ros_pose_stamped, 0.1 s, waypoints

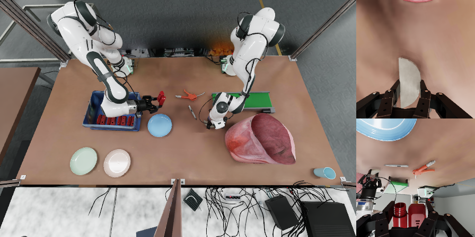R 447 -123 232, -41 77 -49, -88 -48 -2, 64. L 546 262 23, -1 -1 -100, 91 -42 0, 40. Camera 869 24 1056, -34 -1 -94, 0 100 -2
right_pose: {position: {x: 0.4474, y: -0.1233, z: 0.2319}, orientation: {x: -0.744, y: 0.437, z: 0.430, w: 0.265}}
right_gripper: {position: 0.0640}
left_pose: {position: {x: 0.5462, y: 0.2616, z: 0.0229}, orientation: {x: 0.843, y: 0.538, z: -0.005, w: 0.001}}
left_gripper: {position: 0.0400}

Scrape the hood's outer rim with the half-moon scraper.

right_pose: {position: {x: 0.4473, y: -0.1230, z: 0.2319}, orientation: {x: -0.743, y: 0.437, z: 0.431, w: 0.267}}
right_gripper: {position: 0.0243}
left_pose: {position: {x: 0.5517, y: 0.2593, z: 0.0172}, orientation: {x: 0.843, y: 0.539, z: -0.002, w: 0.001}}
left_gripper: {position: 0.0000}
